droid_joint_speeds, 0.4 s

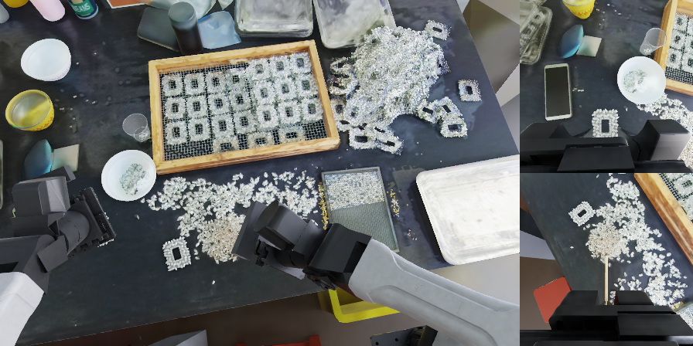R joints 47 89 59 -36 -5 -11, 210 -70 61, 20 35 -91, 86 -52 -1, 2. L joints -5 85 60 -38 -10 -18, 317 293 85, 46 13 -88, 26 -97 0, 46. Camera 144 -8 763, 34 -5 -94, -18 -98 -1

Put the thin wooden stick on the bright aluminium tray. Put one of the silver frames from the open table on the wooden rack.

[-0.37, -0.29, -0.27, -0.07, -0.14, -0.34, 1.00, -0.18, 0.21, 0.27, -0.04, -0.04, -0.11, 0.98]
